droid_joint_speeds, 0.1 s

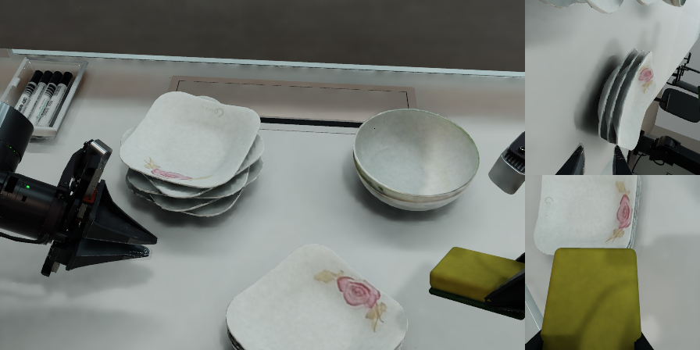R joints 0 82 76 -78 -33 -49, 259 -215 182, 7 55 -84, 78 -56 -30, 47. L joints -4 105 65 -38 61 -18, 338 133 92, 4 -88 -47, 13 -46 88, 18. Camera -25 -28 609, 67 5 -74, 8 -100 0

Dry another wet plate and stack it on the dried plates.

[0.00, 0.00, 0.00, 0.00, 0.00, 0.00, 0.97, 0.21, 0.06, 0.14, 0.09, -0.01, -0.18, 0.80]
